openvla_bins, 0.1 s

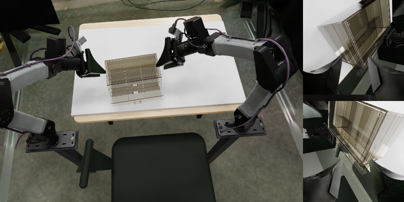R 46 -154 949, -84 19 51, 52 5 85, 56. L -222 -124 963, 78 -9 62, 62 -11 -78, 55. Camera 921, -1 -45 -89

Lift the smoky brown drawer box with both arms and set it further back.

128 128 128 128 128 128 160 128 128 128 128 128 129 159
